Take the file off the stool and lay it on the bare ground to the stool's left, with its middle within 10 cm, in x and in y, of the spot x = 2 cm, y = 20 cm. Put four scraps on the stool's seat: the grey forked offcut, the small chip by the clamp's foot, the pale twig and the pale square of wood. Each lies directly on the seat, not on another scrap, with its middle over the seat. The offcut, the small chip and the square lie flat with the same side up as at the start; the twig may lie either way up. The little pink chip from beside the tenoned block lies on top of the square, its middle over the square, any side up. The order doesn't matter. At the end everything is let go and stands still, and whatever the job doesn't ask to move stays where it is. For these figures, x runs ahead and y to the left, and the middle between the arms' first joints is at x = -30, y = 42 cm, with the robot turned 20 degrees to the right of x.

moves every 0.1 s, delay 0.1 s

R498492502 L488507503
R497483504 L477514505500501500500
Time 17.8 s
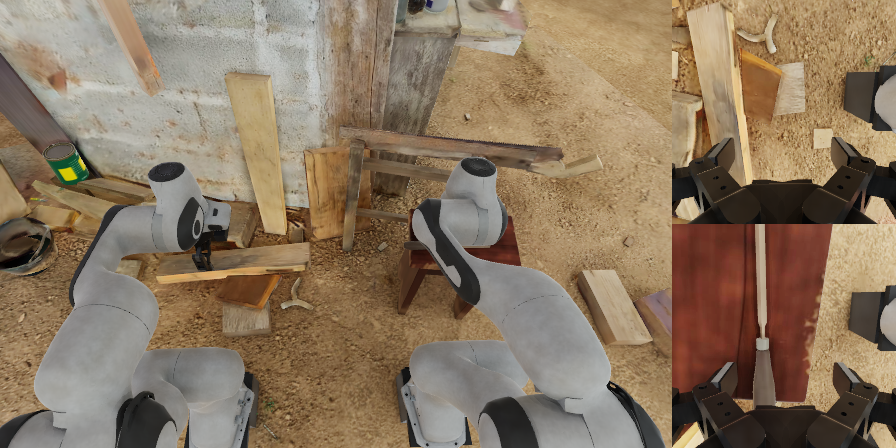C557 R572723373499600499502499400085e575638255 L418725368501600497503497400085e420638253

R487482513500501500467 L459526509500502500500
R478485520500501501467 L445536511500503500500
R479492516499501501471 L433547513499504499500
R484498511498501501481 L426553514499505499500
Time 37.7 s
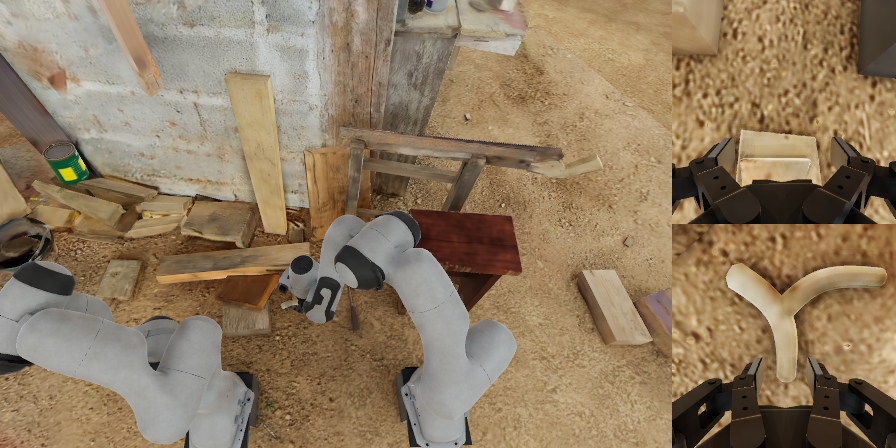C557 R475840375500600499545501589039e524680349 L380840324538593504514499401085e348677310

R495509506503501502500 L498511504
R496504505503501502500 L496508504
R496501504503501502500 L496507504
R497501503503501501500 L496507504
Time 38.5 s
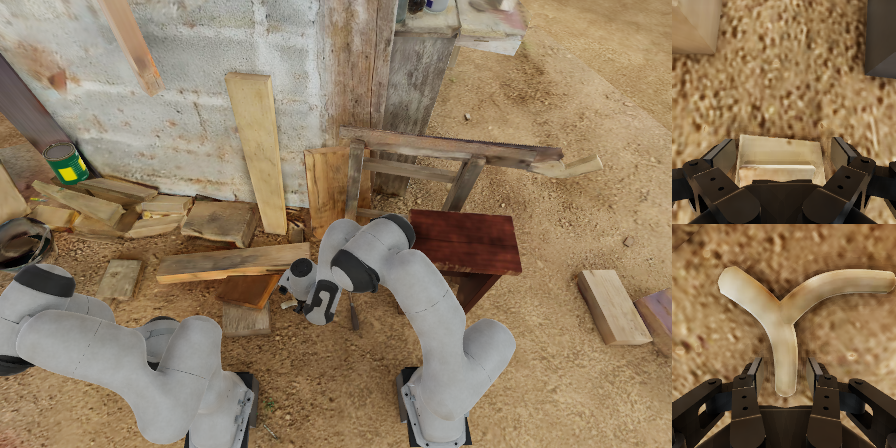C557 R474842376499600501546500589039e522683349 L380843325538592505515500401085e346680310

R500502501501501501460 L500502500500499500460
R501502500500500500464 L502500498500500500460
R501501500500500500474 L503499497500500500460
R500500500500500500481 L503493497500500500460
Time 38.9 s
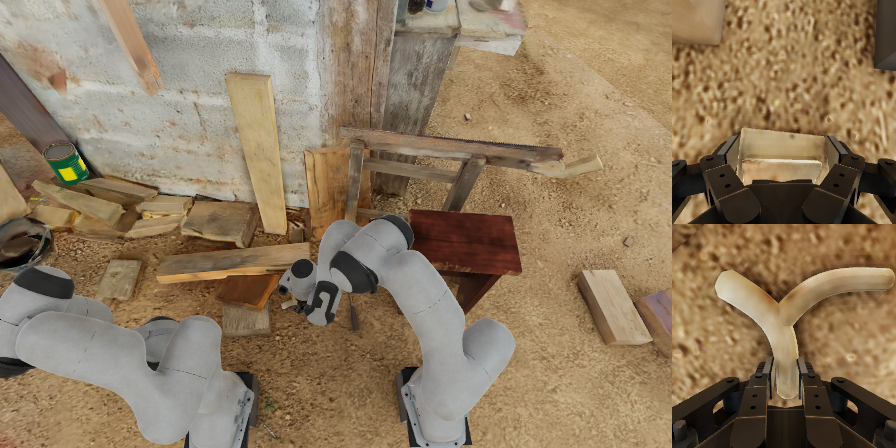C557 R474843376498600502546499589019e522684349 L379844326537593506516500401074e346682310

R500500500500500500481 L502488497500501500460
R502494494499500499481 L500479497
R504489489 L499470497
R509483477 L497460496
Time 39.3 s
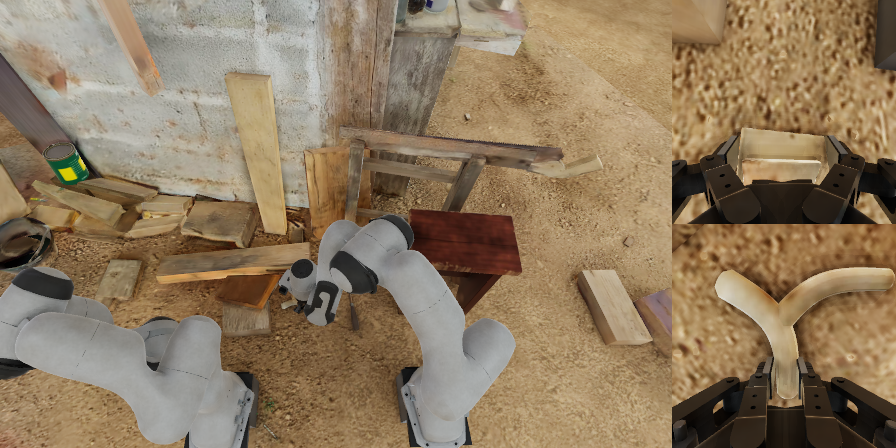C557 R474843376498600502546499589019e521683348 L378843326537593507516500401073e346680309

R513476465 L497453496
R516468459499501498490 L500459496
R519460459 L503467495
R516464471 L507476494
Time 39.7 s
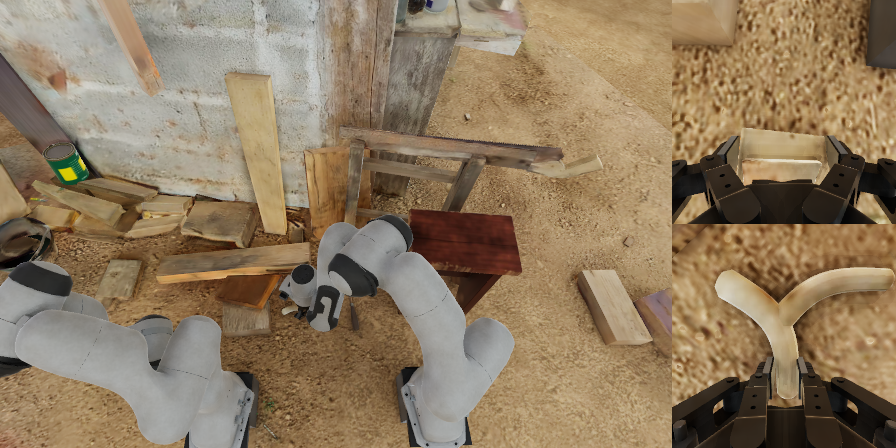C557 R476840368498600501547500588019e521680346 L375836326536593508516502401073e349673309

R514471483 L509482494498501498490
R512479491 L510486495498501498490
R511485496 L509487496498501498490
R509489496 L506488497
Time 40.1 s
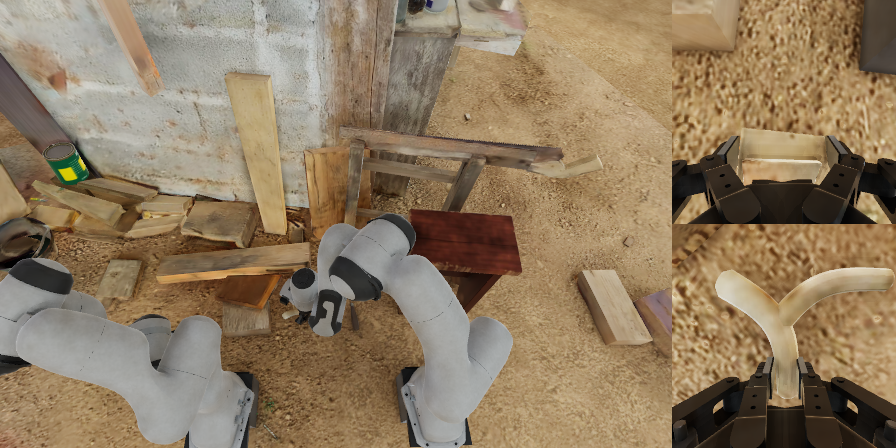C557 R477835364499600501547499588019e521674342 L376834325537593507516501401073e352670309

R507490496 L502490498
R505491496 L499493499
R503492497 L498496499
R502495499
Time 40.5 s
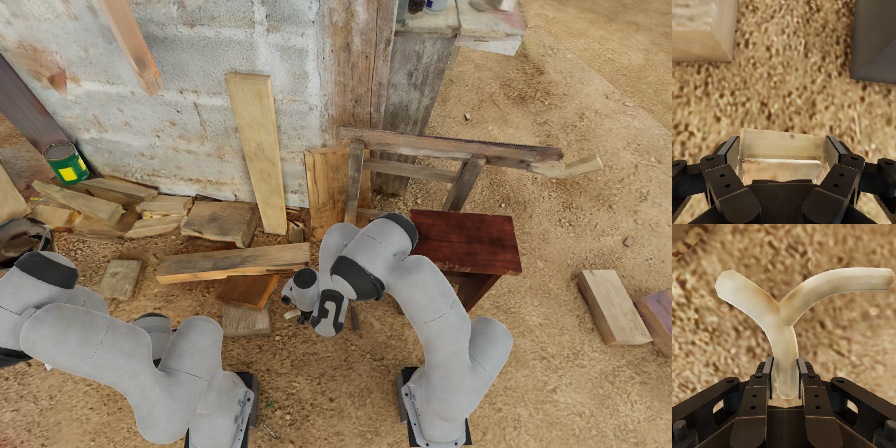C557 R479833363500600501547499588019e521672341 L377831325538592506515500401073e354666311

R501498500
L500503500
R500502500 L500503501
R500502501 L500503501
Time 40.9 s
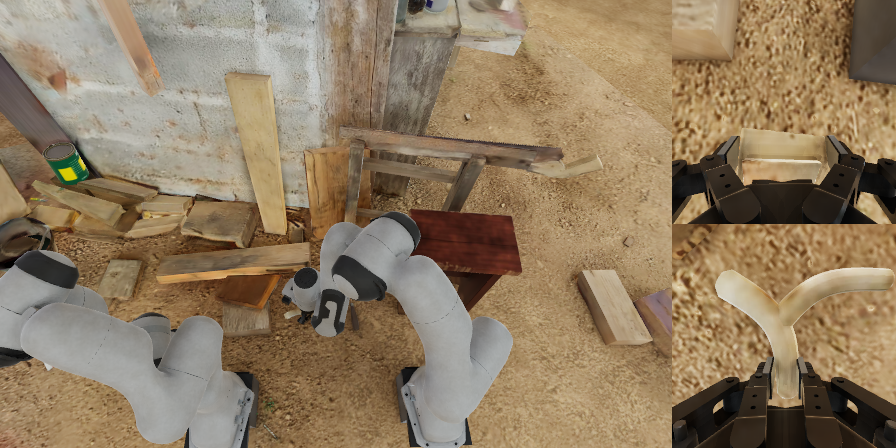C557 R480832362500600501547499588019e522671341 L377831325538593506516500401073e355665311

R499502501 L500503501
R499502501 L500503501
R499502501 L500503501
R499502501 L500503501
R499502501 L500503501
R499502500 L500503501
R499502500 L499503501
R499502500 L498502501
R499502500 L498501501
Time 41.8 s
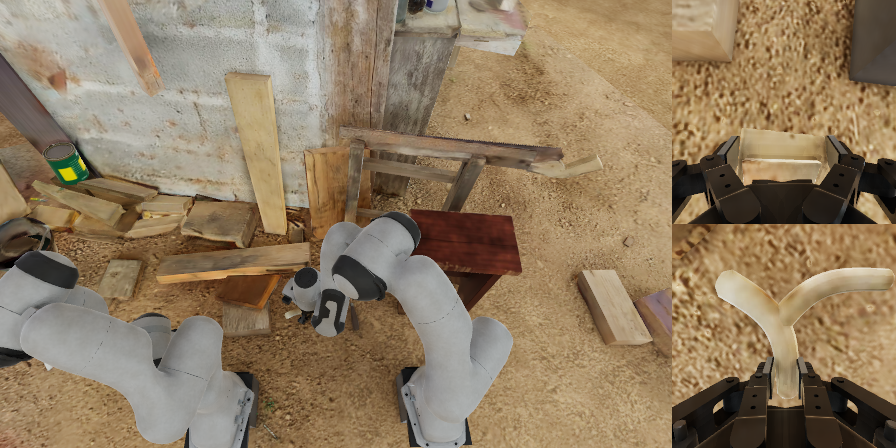C557 R480832363500600501547499588019e522671341 L378831325538592506516500401073e355666311

R499502500
R499502500
R499502500
R498502500
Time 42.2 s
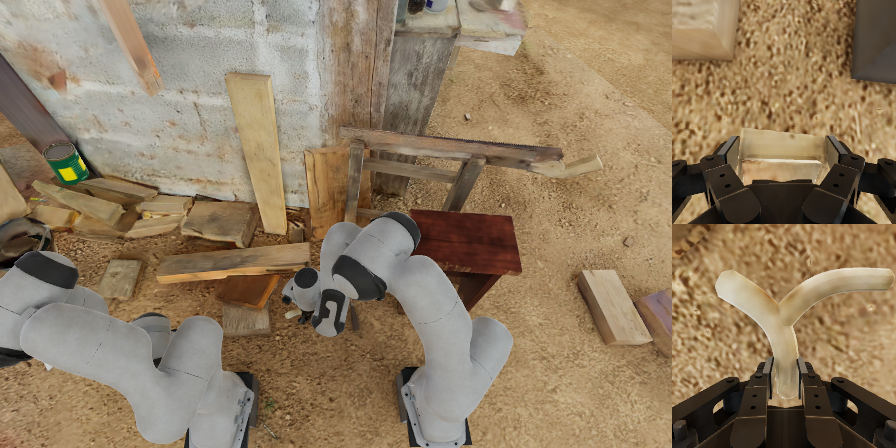C557 R480832362500600501547499588019e522671341 L377831325538592506515500401073e354666311

hold
hold
hold
hold
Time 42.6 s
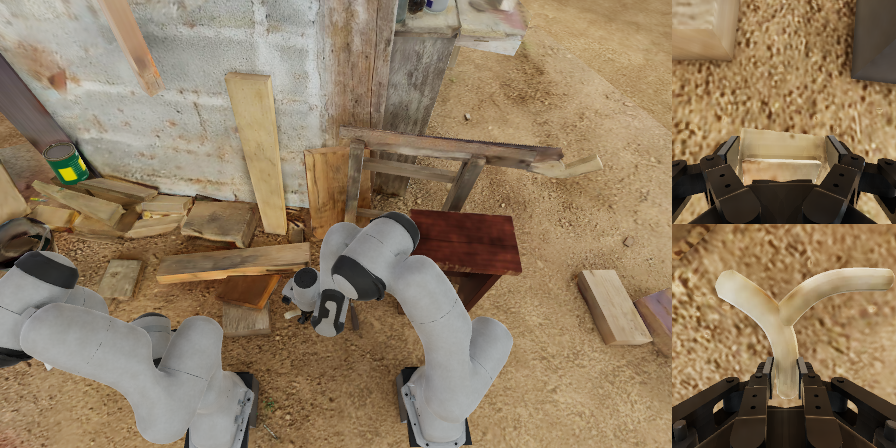C557 R479832363500600501547499588019e522671341 L377831325538592506515500401073e354666311

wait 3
R505486500499501499490
R509472500500502499490
R516452501500504499490
R522434500500506499490
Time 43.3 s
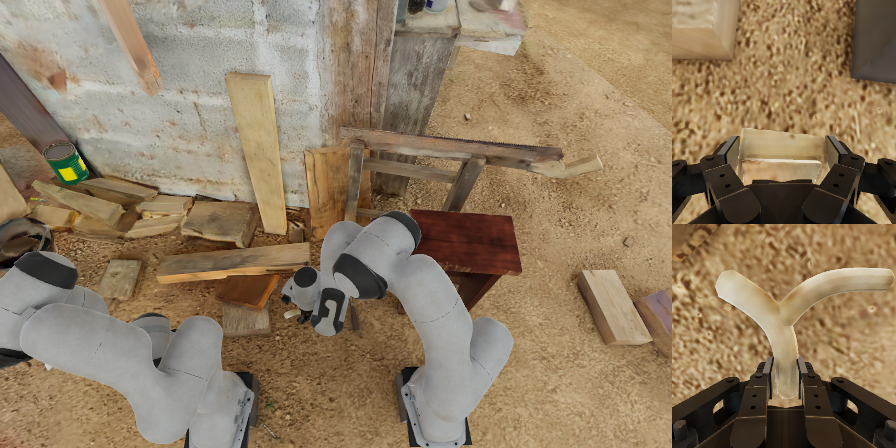C557 R479830363499600500549500587018e525668341 L377831325538592506516500401073e354666311

R530416498500507499490
R537404496500508499490
R543398495500508499490
R548396494501508499490
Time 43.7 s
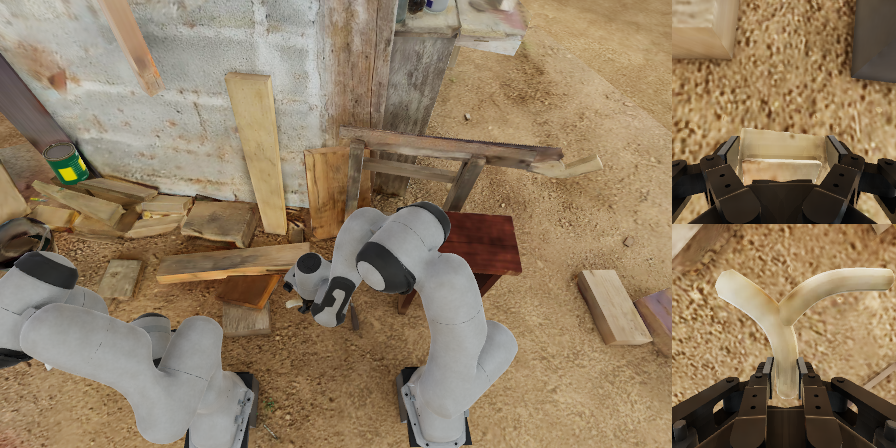C557 R483811365498600500555501583018e536655337 L377831325538592506516500401073e354666311

R552398493501508498490
R555401493502508498490
R558404494502508497490
R559407495503508497490
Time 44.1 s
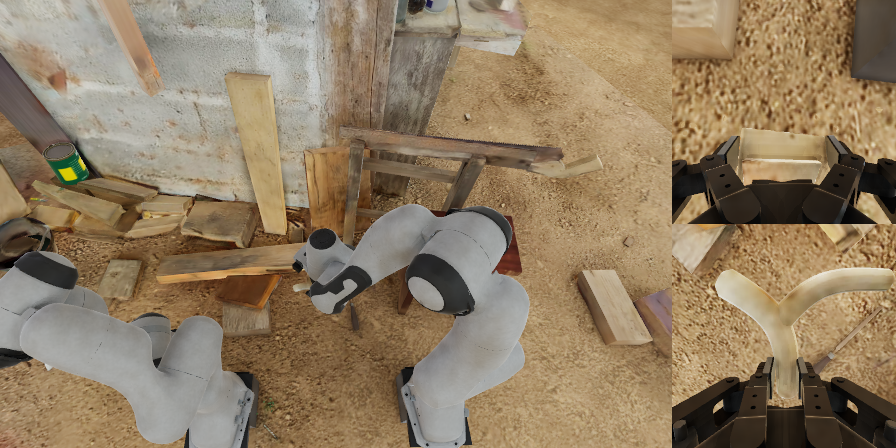C557 R492783367498600498563503577018e554637319 L377831325538592506515500401073e354666311

R561409498504509498490
R561411500504509499490
R564416503503509499490
R566420505503510500490
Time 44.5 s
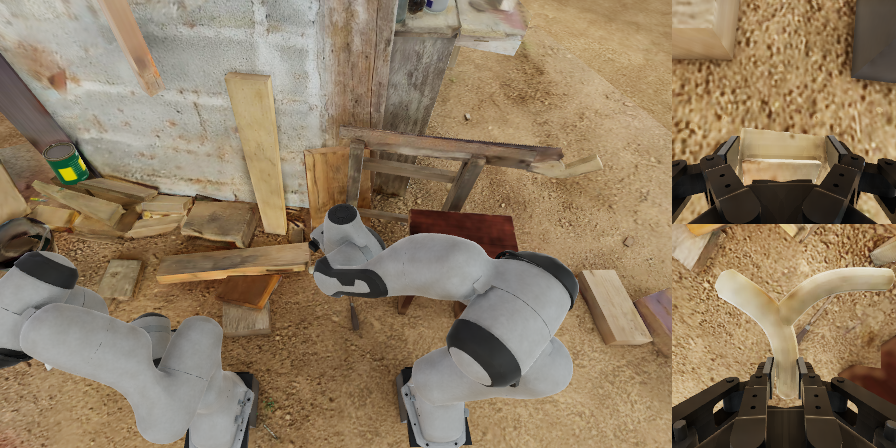C557 R506757370500600499570501571018e565630291 L377831325538592506515500401073e354666311

R570427508502510501490
R572433510501510501490
R575441513501510501490
R578446516501510501490
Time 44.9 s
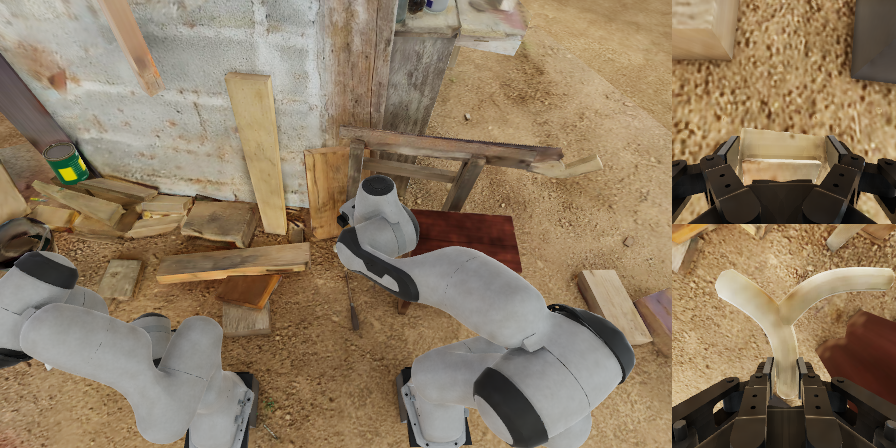C557 R528734375500600501578500562018e573632271 L377831325538592506515500401073e354666311

R581453515501510500490
R584458512500510500490
R586464507500510500490
R587468503500510500490
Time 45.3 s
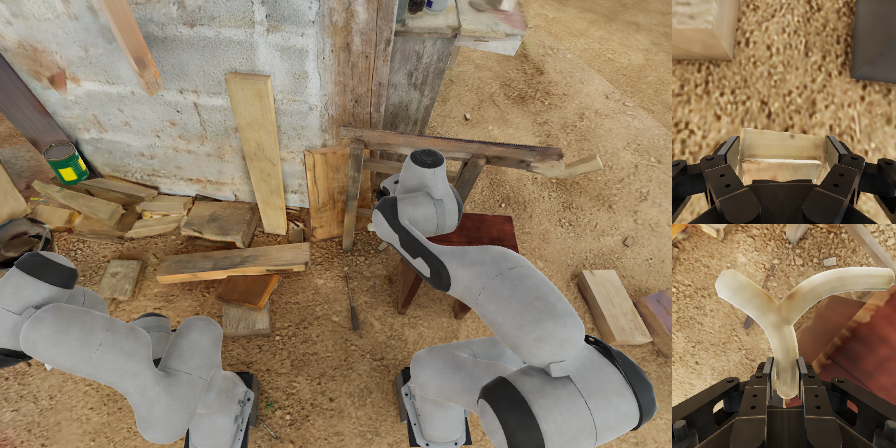C557 R553721382499600502585500552018e575634265 L377831325538592506515500401073e354666311

R589475497500509500490
R589481492500509500490
R589487486500509500490
R589491482500510500490
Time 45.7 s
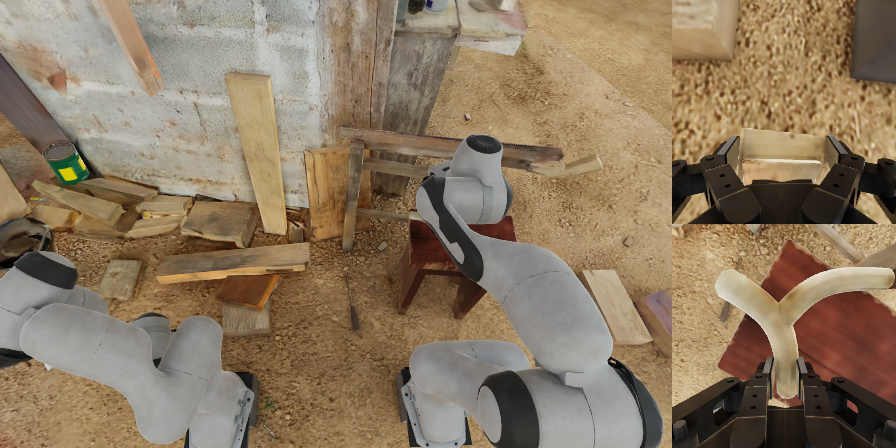C557 R580714383500600502591499542018e575635262 L377831325538592506515500401073e354666311

R583497481500509500490
R578501482500508501490
R560513485500506501490
R545525489500504500490
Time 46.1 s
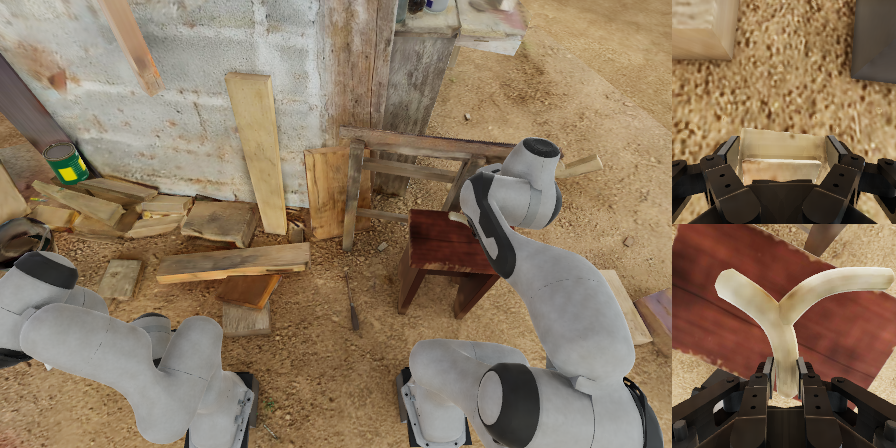C557 R603714379500600502594500533018e575636262 L377831325538592506515500401073e354666311

R527532495
R514537499
R505534500
R502529499
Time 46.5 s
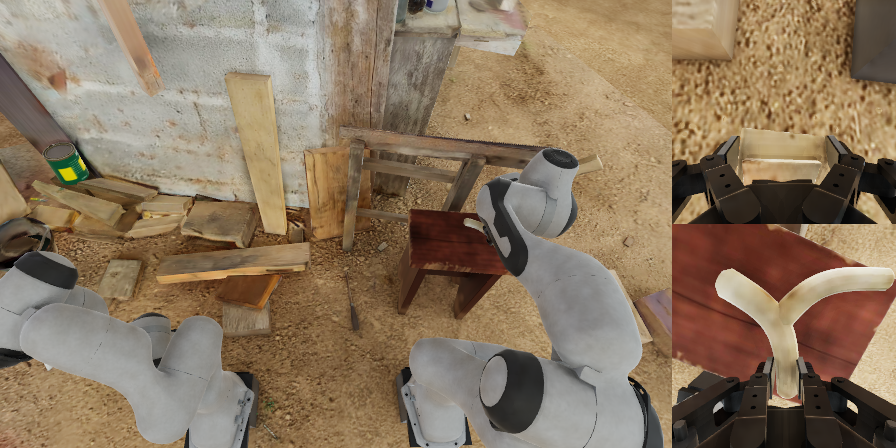C557 R612721377500600501596500530018e576635264 L377831325538592506515500401073e354666311

R501522499
R501517498
R501514498
R501512498
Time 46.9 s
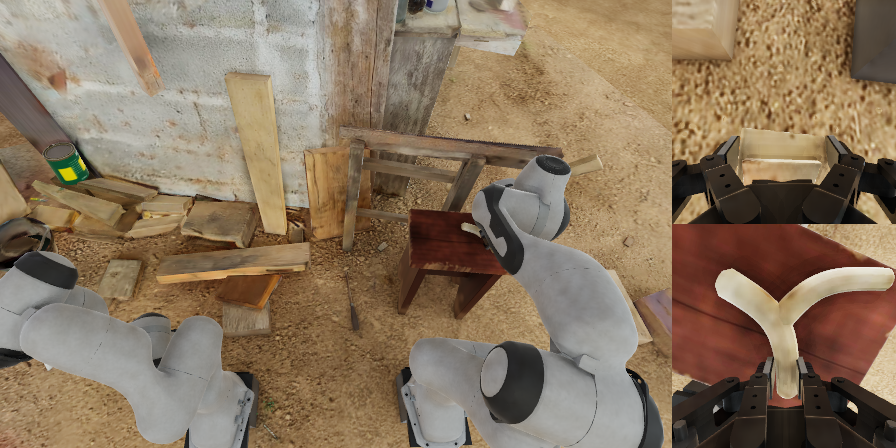C557 R612726378500600501595500530018e576634266 L377831325538592506515500401073e354666311

R501510498502499500524
R501507498502499500524
R501506498502499500524
R501506498502499500515
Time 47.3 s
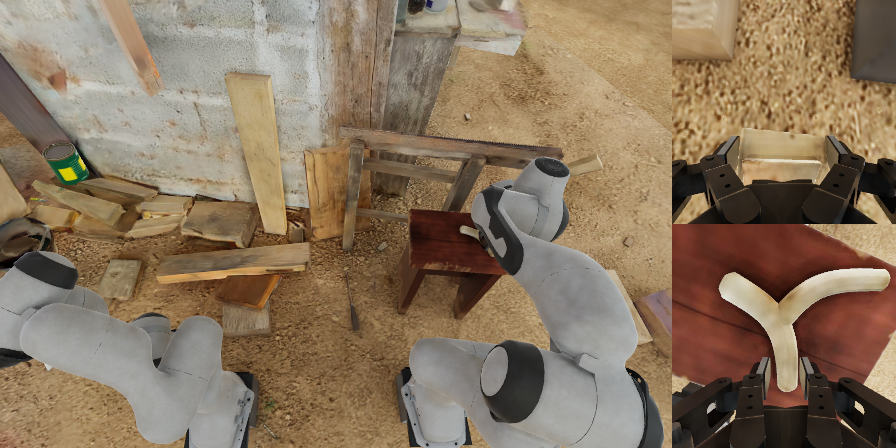C557 R612727377500600501596500530032e576634266 L377831325538592506515500401073e354666311

R501506498502499500506
R500505498
R499503498
R498501498
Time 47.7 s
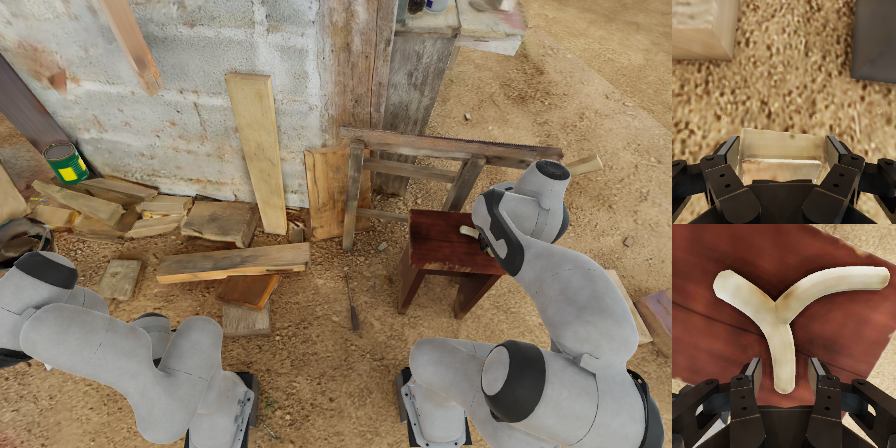C557 R613728377500600502595500530042e576634266 L377831325538592506515500401073e354666311

R498499499
R498498500
R498498500
hold
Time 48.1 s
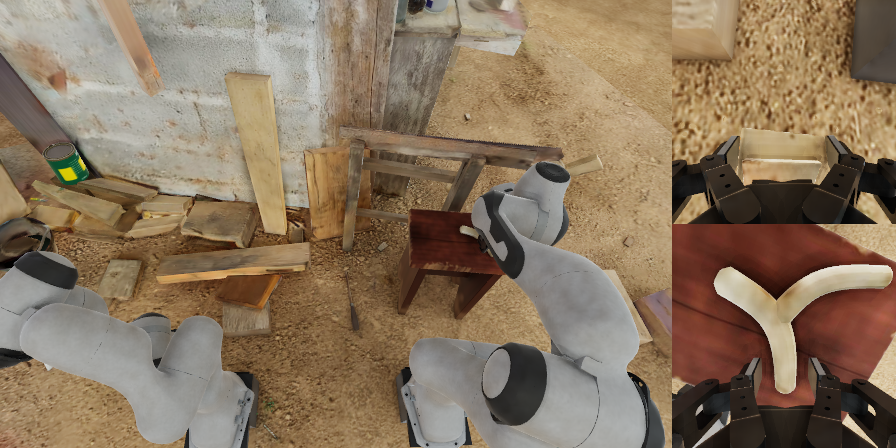C557 R613728377500600503595499531042e576634265 L377831325538592506515500401073e354666311

hold
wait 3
R499492500
R497483501
R485473503499503500500
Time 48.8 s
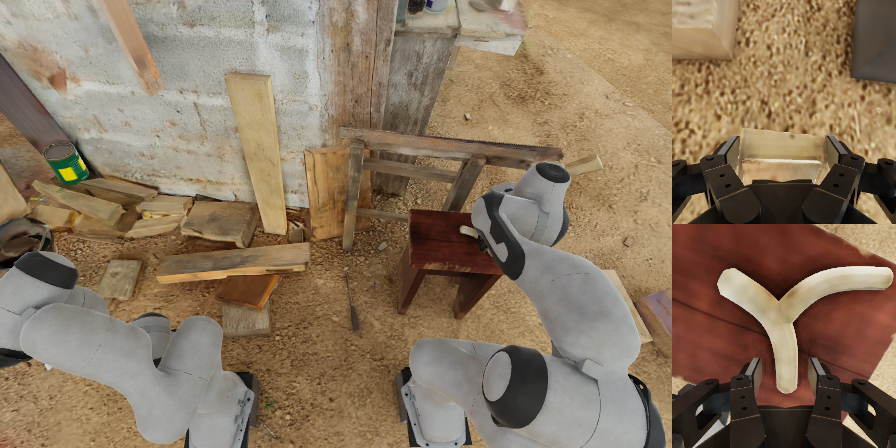C557 R612728377500600504595499531042e577635264 L377831325538592506515500401073e354666311

R473464505498505500500
R451467510498510500500 L504494512
R433473514498513501500 L508487525
R417484517497516501495 L514477542
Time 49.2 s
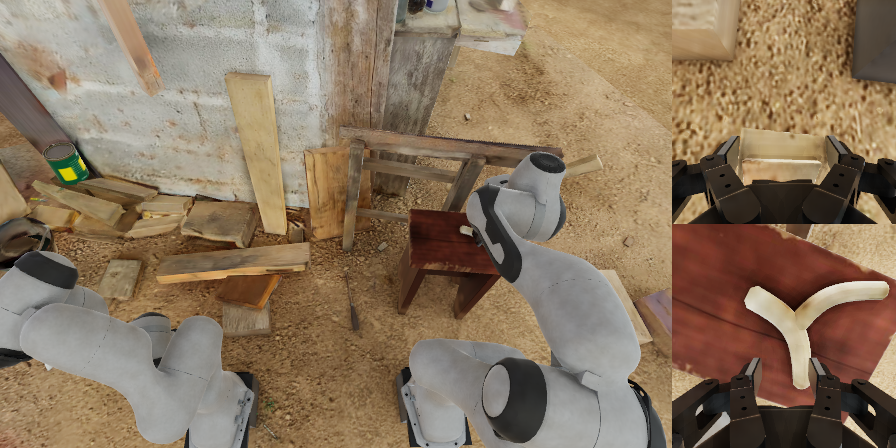C557 R605720379501600504596498527042e576636262 L377831326537593506515501401073e355665311

R409492518496517501495 L520469554
R406497518496518501493 L529460566
R405500519495519501500 L534454573
R406508517495520502495 L540449574
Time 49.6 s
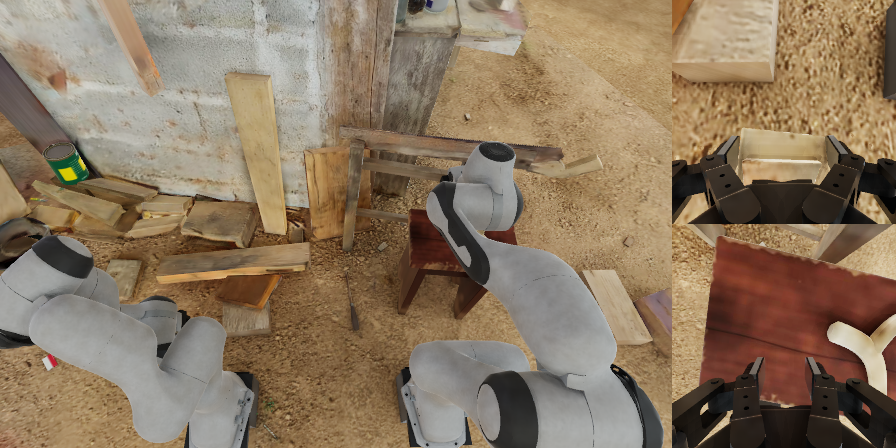C557 R579718383502600504599498512035e575635262 L382824342537593507515501401073e364659318

R406514515495521502500 L543446572
R408525511495522502500 L547444567
R409534508496523502500 L549444564
R412544502496524502500 L553443559
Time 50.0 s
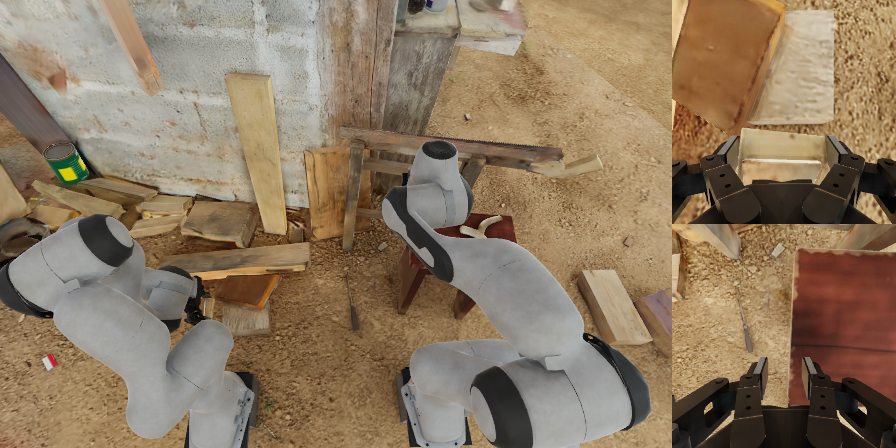C557 R549723385502600501599498490031e572633269 L396808366537593506514501401073e386646324

R414551497496524503500 L557443557
R419559491496524503500 L562442553
R423565485495524503500 L565442550
R429570480495524503500 L569441543
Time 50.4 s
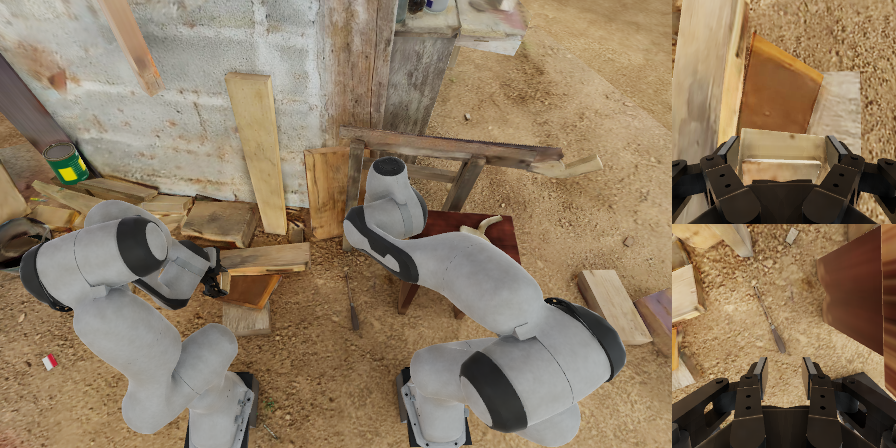C557 R528736382502600500596499471031e568631278 L410794381537593507515501401073e402638321

R432573476495524503500 L571442538
R436576473496524503500 L574442532
R437577469496524504500 L577442527
R440577464496524504500 L579443521
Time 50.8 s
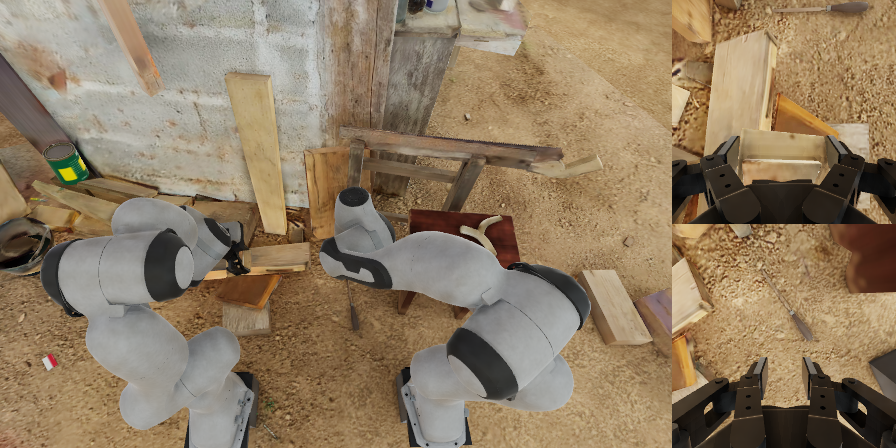C557 R510755375500600499587499450031e564631291 L431778393537593507515502401073e416633313

R442577460495525503500 L581444517
R443574454495526503500 L583446513
R443573450495527504500 L584448510
R444570443495529505500 L586450506
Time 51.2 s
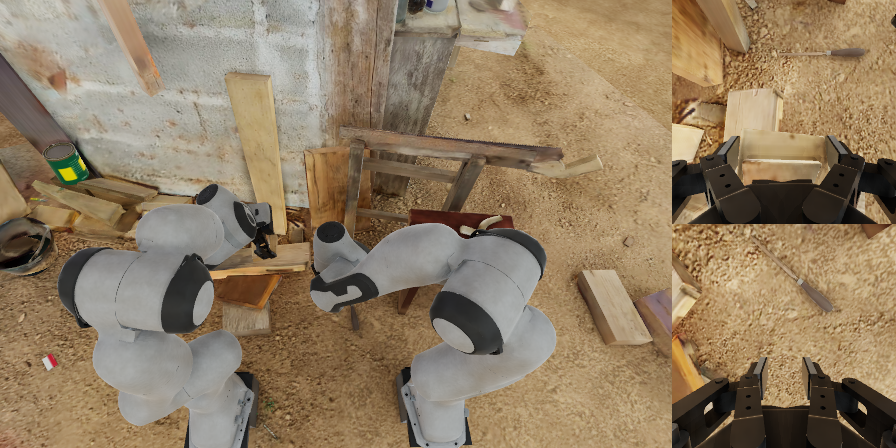C557 R493778361498600499571501430031e556634309 L458761399537593508515502401073e427631303

R446568439495530505500 L587451503
R450564435495532504500 L589454500
R453562433495532503500 L590455498
R455558430496533503500 L591458494497500499490
